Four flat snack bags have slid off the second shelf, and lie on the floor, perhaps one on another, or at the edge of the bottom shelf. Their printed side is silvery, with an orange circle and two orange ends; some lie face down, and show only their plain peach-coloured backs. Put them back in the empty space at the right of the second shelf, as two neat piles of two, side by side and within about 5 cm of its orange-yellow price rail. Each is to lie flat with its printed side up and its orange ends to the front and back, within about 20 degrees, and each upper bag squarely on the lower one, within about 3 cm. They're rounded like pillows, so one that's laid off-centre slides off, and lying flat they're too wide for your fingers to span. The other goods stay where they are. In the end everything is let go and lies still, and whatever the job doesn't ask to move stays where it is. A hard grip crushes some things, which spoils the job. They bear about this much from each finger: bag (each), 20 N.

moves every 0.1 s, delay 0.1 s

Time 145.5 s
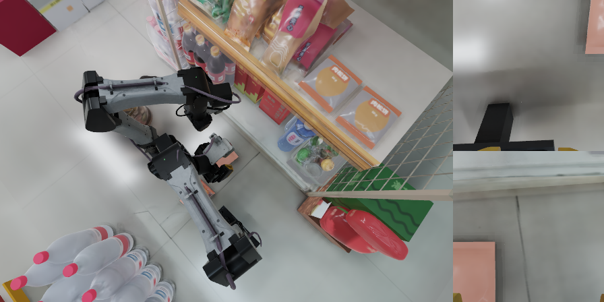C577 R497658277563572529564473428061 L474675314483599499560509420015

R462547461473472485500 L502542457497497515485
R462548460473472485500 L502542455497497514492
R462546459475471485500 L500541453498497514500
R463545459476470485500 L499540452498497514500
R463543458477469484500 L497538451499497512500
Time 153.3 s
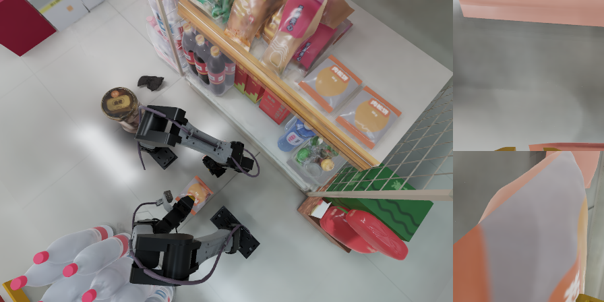C577 R465703246550563559540423549034 L480703284464593495562520424014

R539451524483502497500 L479486559509497488517
R543449527484500496500 L480489552509498490511
R546449527486499495500 L481494544508499492514
R547448527488498495500 L482496540507499494509
R545446527491498497500 L483497535507500494513
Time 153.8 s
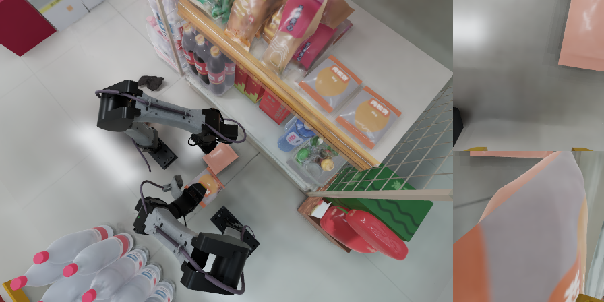C577 R483679257554573543546432557034 L473695305482598501571514431039

R544444528493498498500 L484497532507500495509
R546443526496498498500 L484498529507500495511
R547444525497497497500 L485499528507499495508
R548443524499497497500 L485500526506499496511
R548442524500497496500 L485500525506499496508
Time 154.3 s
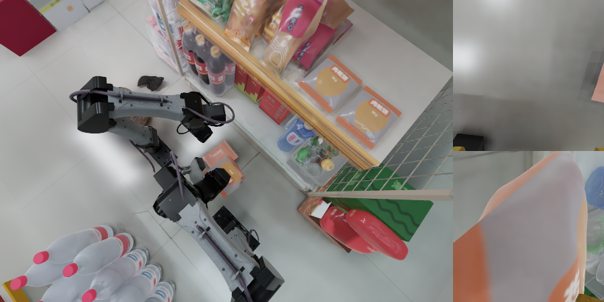C577 R503654267553576537554436555034 L470691317494599509576511436058

R549442523501496494500 L486500524506500496500
R550442522502496493500 L486500523506500497500
R552442521502496491500 L487501521506500497500
R552441522503496491500 L487502520506500498500
R552443521502495489500 L486502519506499498500
